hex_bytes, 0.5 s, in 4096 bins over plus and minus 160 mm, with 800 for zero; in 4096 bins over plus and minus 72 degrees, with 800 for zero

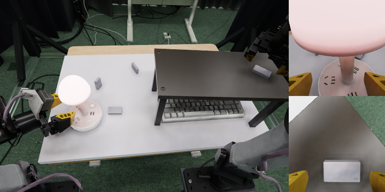R 383 327 388, 22 94 27, 78 0 -63, 73. L -216 466 301, 72 24 65, 66 6 -75, 60. Camera 558, 5 79 61, 100 -6 0

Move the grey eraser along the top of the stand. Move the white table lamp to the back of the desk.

7F37FD8598018048013BF82F7F991E76484A8005BE
